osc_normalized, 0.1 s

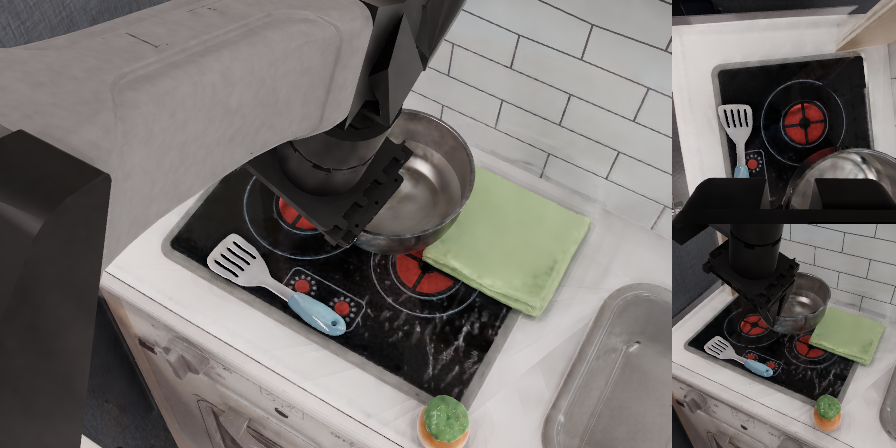R 362 17 77, 17 29 -94, 98 -14 14, 5. Camera 81 -143 610, 45 27 -85, 52 -85 0

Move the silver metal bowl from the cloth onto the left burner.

[-0.009, 0.077, -0.005, -0.005, 0.001, -0.002, 1.00]
